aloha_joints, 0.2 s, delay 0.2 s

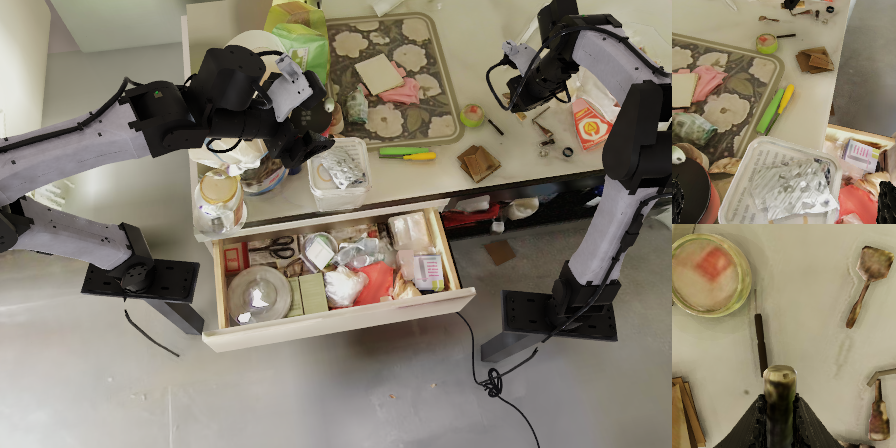R joints 9 115 94 -58 -5 -24, 417 -319 519, 16 12 -98, 54 -84 -1, 13. L joints -56 69 63 -26 3 3, 204 79 700, 42 -73 -54, -87 -49 -2, 89. Camera -261 19 1340, 41 2 -91, 9 -100 2
[-0.985, 1.206, 1.100, -0.460, 0.050, 0.054, 0.94, 0.153, 2.004, 1.635, -1.018, -0.092, -0.413, 0.14]

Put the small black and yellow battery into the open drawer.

[-0.981, 1.162, 1.112, -0.457, 0.081, 0.045, 0.95, 0.166, 1.961, 1.641, -1.028, -0.096, -0.421, 0.07]
